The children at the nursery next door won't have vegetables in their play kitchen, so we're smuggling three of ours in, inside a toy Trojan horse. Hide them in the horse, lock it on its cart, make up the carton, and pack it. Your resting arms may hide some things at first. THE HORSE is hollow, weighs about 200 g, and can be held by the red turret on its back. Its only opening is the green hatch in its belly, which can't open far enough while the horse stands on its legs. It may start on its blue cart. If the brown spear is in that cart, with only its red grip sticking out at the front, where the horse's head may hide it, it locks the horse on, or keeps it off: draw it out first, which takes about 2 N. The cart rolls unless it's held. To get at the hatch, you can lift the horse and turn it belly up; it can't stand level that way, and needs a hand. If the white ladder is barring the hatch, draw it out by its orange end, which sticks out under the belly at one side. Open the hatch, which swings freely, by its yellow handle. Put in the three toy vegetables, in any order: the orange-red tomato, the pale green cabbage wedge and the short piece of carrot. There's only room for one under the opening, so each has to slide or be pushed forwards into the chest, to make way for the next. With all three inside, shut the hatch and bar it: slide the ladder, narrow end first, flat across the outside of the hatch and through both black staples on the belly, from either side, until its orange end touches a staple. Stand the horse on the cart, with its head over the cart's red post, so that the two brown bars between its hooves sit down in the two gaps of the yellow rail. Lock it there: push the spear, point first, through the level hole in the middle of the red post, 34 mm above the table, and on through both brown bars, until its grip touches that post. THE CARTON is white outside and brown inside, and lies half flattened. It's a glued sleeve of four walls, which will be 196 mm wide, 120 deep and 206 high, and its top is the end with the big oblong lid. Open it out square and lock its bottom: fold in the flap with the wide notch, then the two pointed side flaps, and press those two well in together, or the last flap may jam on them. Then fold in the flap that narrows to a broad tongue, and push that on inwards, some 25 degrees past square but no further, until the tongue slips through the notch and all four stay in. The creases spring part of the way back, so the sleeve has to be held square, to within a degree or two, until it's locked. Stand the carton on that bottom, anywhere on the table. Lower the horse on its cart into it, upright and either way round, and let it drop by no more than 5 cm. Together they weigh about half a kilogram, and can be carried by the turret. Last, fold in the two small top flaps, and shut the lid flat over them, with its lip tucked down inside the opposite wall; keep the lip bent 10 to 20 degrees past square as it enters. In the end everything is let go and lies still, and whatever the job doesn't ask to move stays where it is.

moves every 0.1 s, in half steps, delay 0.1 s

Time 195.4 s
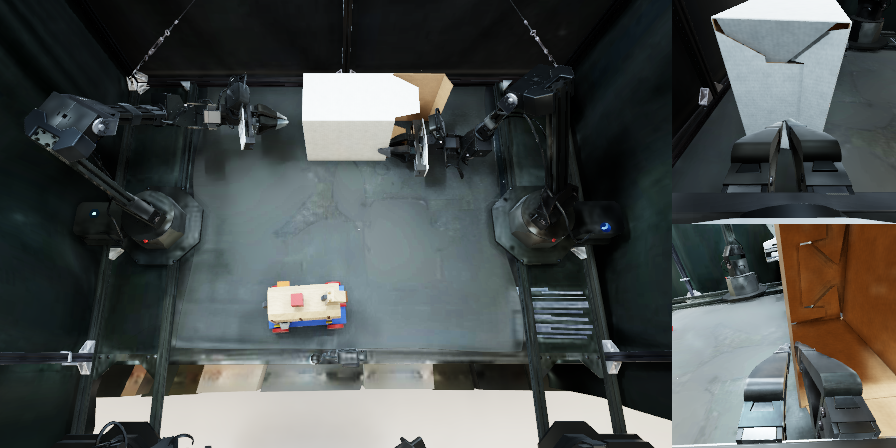C572 R528739375400497500500511599003 L471727388594532514485500599000

R501520487495498493498 L486498490
R501520485495496493498 L493500492
R501520485496496495498 L497504493
R501520487496498495498 L497504493
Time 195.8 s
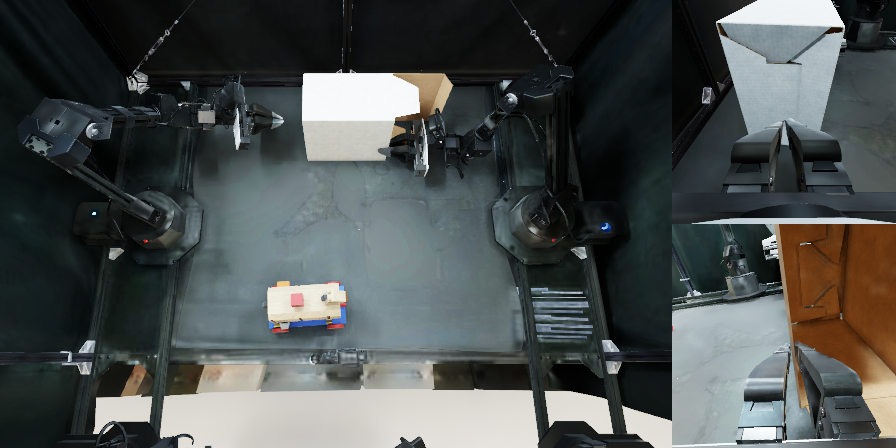C572 R528739375400497500500511599003 L470726388593533514485500599000

R499518487496498495498 L496504491
R501520485495496493498 L497506493
R501520485495496493498 L497504493
R501520485495498493498 L497502493
R501520487495498493498 L497504493
R501520487495498493498 L497504493
R501520485495496493498 L496504495
R501520485495496493498 L497504493
R503520486495498493498 L497506493
R501520487496498495498 L497504493
R501520487496498495498 L497504493
R501520487496498495498 L497506493
R501518487496496495498 L496504495
R501520485495496493498 L498504494
R501520487495498493498 L498504494
R501520487495498493498 L498504494
R501518487496498495498 L498504494
R501518487496496495498 L498506494
R501520487495498493498 L497504493
R501520487495498493498 L498504494
R501520487495498493498 L498504494
R502494489499498496498 L498504494
R503470490499498498498 L498506494
R502454489513504489498 L498504494
R501450487528510479498 L498504494
R499458485535514468498 L498504494
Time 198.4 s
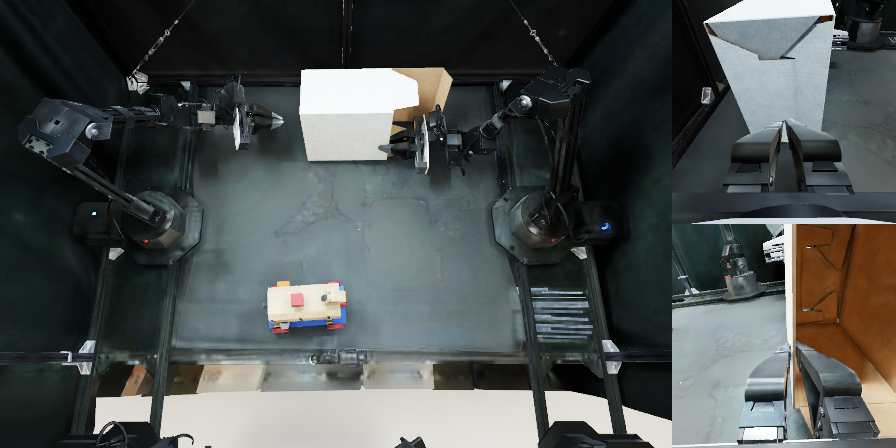C572 R528733375400504503503504600003 L470726388593533514485500599000

R499468485535518463498 L498504494
R502470489536520459498 L496504495
R503468490533520458498 L498504494
R502460493528522455498 L498504494
